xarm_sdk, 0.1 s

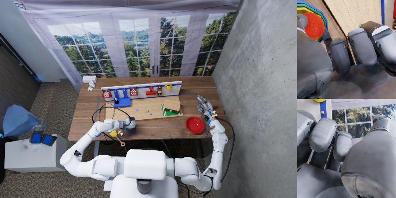R 560 -406 318, 55 80 23, -69 29 66, 58, tips -62 -124 245, -60 -193 245, -21 -128 155, -1 -126 152, 16 -134 143. L 431 151 73, 55 24 -80, 42 -91 2, 25, tips -71 156 216, -71 191 216, -33 154 119, -11 157 116, 4 170 108. Camera -157 -15 1381, 55 0 -83, 1 -100 0
right.set_servo_cartesian([560.1, -405.8, 318.0, 70.6, 45.5, 131.2])
right.set_gripper_position(521)
right.move_thumb(-62.5, -123.6, 244.8)
right.move_index(-59.6, -193.0, 245.5)
right.move_middle(-20.8, -128.2, 154.8)
right.move_ring(-0.7, -126.3, 151.7)
right.move_little(15.8, -133.6, 143.1)
left.set_servo_cartesian([431.4, 150.9, 72.7, 178.5, -36.5, 25.9])
left.set_gripper_position(229)
left.move_thumb(-71.0, 155.9, 215.6)
left.move_index(-71.3, 191.0, 215.7)
left.move_middle(-33.3, 154.2, 119.0)
left.move_ring(-11.1, 157.0, 116.4)
left.move_little(4.3, 169.8, 107.6)

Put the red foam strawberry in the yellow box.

right.set_servo_cartesian([560.1, -405.9, 317.8, 70.7, 45.4, 131.3])
right.set_gripper_position(541)
right.move_thumb(-62.4, -124.0, 244.8)
right.move_index(-59.4, -192.4, 245.4)
right.move_ring(-0.7, -126.2, 151.8)
left.set_servo_cartesian([430.3, 148.9, 67.1, 178.2, -36.2, 26.0])
left.set_gripper_position(0)
left.move_thumb(-71.3, 155.2, 215.8)
left.move_middle(-33.3, 154.1, 119.1)
